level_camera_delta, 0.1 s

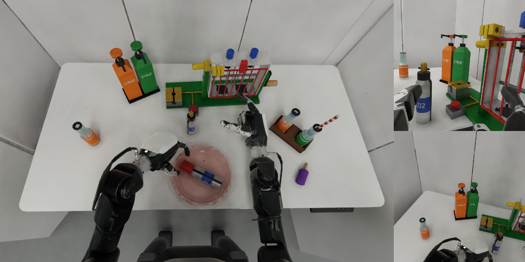R 130 587 337, -89 -13 45, 46 -6 89, 99, tips 0 87 186, 2 211 176, 0 118 110, -25 125 117, -49 124 113. L -28 658 176, 42 88 -20, 44 -1 90, 54, tips 6 113 192, 5 185 187, 10 119 114, 34 124 118, 58 125 113. Camera 717, 3 92 40, 100 -3 0

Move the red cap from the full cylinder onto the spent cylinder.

L504503499499501501499t500500500i500500500
